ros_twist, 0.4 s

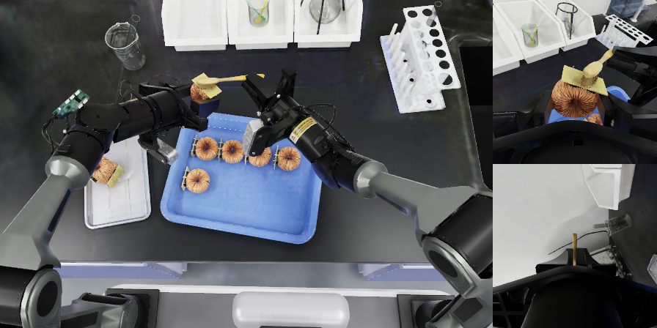R 407 44 233, 76 65 -2, -26 27 -93, 4. L 386 141 220, 59 -59 -55, -59 -78 19, 53. Camera 2 4 856, 36 7 -93, 2 -100 -7

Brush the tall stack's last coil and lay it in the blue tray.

right_twist: {linear: {x: 0.043, y: 0.044, z: 0.011}, angular: {x: 0.00, y: -0.01, z: 0.00}}
right_gripper: {position: 0.000}
left_twist: {linear: {x: -0.002, y: 0.000, z: -0.005}, angular: {x: 0.00, y: 0.01, z: 0.00}}
left_gripper: {position: 0.012}
